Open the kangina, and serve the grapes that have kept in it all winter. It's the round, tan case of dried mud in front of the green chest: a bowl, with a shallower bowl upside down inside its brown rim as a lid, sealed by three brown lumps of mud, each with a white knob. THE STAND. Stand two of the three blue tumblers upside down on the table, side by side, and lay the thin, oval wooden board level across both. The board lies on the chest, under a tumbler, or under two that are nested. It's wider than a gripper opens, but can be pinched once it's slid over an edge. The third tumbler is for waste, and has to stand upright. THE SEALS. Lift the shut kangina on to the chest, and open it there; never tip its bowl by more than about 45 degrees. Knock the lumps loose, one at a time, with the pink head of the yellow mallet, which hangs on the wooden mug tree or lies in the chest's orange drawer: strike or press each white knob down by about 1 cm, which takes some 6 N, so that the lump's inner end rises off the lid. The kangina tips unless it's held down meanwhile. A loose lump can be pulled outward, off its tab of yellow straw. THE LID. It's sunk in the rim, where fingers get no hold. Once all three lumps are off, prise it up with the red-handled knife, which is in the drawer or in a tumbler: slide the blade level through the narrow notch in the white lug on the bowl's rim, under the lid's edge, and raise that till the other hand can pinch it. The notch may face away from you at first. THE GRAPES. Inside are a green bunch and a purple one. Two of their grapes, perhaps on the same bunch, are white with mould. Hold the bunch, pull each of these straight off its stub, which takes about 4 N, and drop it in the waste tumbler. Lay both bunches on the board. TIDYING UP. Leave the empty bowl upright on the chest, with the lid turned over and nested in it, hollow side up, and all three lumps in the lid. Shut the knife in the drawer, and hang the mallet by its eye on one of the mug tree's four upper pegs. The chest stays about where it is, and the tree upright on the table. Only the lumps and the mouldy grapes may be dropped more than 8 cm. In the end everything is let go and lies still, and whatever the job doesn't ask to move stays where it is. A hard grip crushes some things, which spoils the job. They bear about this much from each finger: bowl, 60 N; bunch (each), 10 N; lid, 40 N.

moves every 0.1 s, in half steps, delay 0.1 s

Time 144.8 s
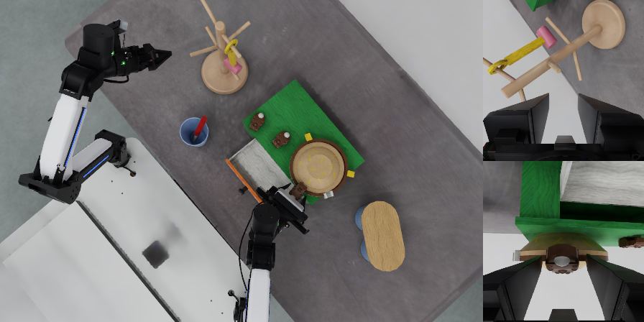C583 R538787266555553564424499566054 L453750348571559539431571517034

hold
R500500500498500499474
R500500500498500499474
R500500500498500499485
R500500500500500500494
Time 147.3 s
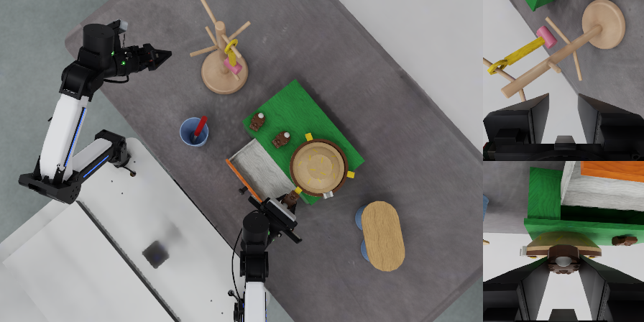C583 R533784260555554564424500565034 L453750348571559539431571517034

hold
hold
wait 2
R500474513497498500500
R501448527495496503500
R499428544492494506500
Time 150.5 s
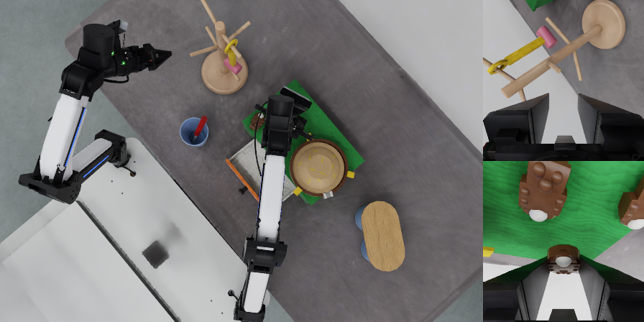C583 R533789319528584547414500551034 L453750348571559539431571517034

R497532503
R497532503
R496528505
R498526506
R497524503
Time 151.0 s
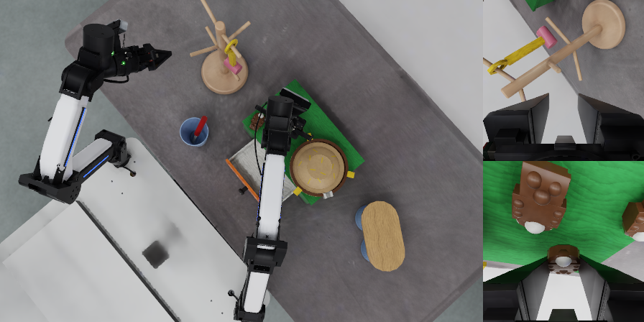C583 R533793320528584547414500551034 L453750348571559539431571517034

R497520503
R496516502
R496514502
R496514502
R496514502
R497512500
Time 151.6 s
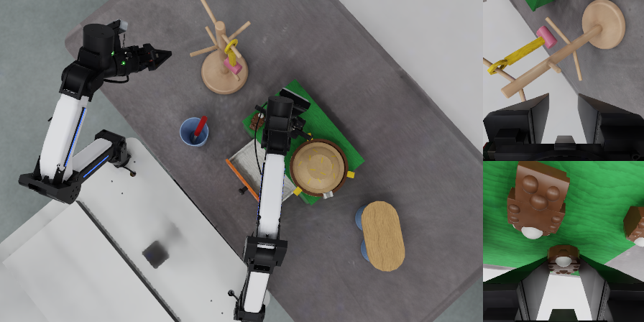C583 R533794320528584547414500550034 L453750348571559539431571517034

R500506500
R500502500
hold
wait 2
R500500500499500502514
R500500500499500502513
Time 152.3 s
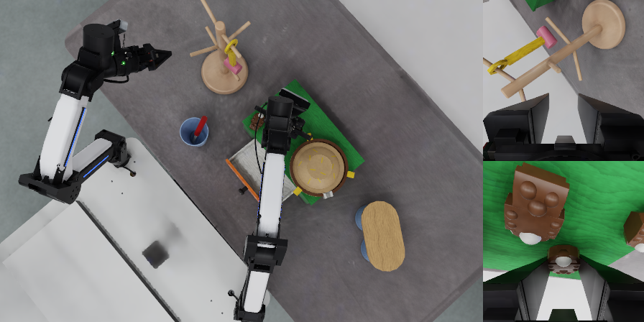C583 R533795320527584546413500550036 L453750348571559539431571517034

R500500500500500500508
hold
hold
hold
R500476500
R498452499
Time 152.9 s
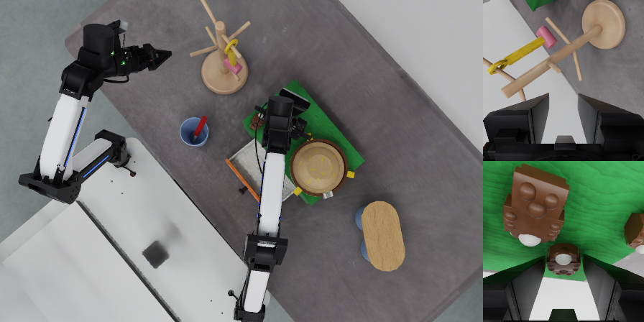C583 R533795320526585546413500550046 L453750348571559539431571517034

R492446491
R486460483498502499500
R471456467502504494500
R461438459508506491500
R450432460513506490500
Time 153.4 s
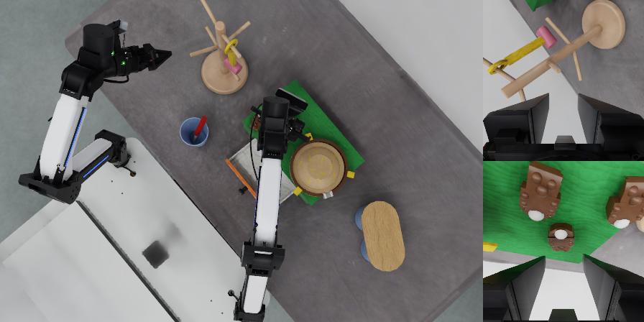C583 R529783316528583547413501550046 L453750348571559539431571517034

R446440461515508489500
R442456466515510489500
R440466472516512487500
R462480483512510492500
R459488489513510490500
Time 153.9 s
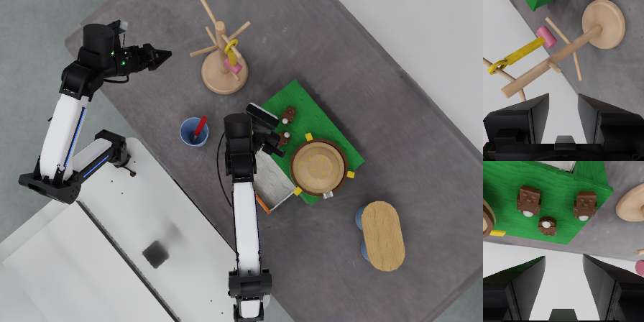C583 R514772308537575555415503553046 L453750348571559539431571517034

R448492490516512487500
R443492490515510489500
R440494490516510490500
R443496490519512487500
R434498491519512484500
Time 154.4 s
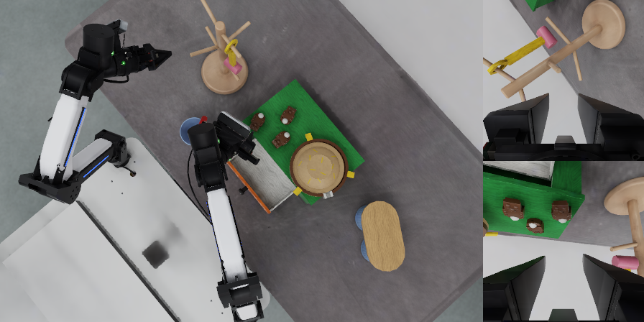C583 R500771306546566560419504558046 L453750348571559539431571517034

R460498494513508490500
R464508498512510492500
R455512501515512489500
R439516500516510487500
R441522504516508487500
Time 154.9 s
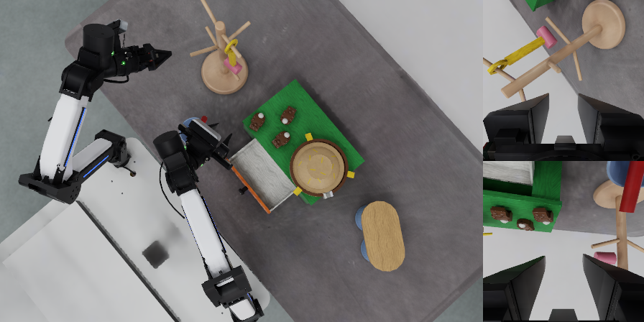C583 R484774305555554564422505562046 L453750348571559539431571517034

R450526512518510489500
R457526513513510490500
R463526513512508492500
R475522510509508492500
R481522510508506494500
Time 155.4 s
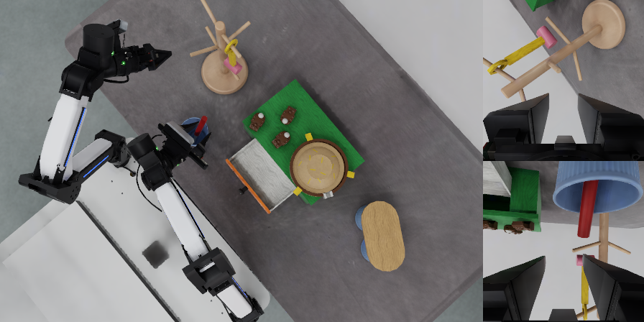C583 R474781308561544566425504566046 L453750348571559539431571517034

R485518508507506495500
R489510506507504495500
R492508503504504495500
R493508505504504495500
R495510503
